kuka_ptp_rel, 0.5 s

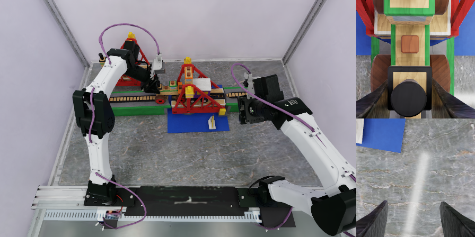R joints 16 68 62 -49 4 6, 270 -234 183, 57 10 -82, 17 -98 0, 47. L joints -10 127 118 -67 49 72, 444 120 140, 2 -77 -64, -100 -3 1, 31. Camera -110 4 850, 49 3 -87, 1 -100 -3

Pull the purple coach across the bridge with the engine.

R: GRIP(47.4)
L: PTP_REL {A1 2.47, A2 -0.05, A3 0.21, A4 -2.99, A5 0.45, A6 3.64}
L: GRIP(17.7)
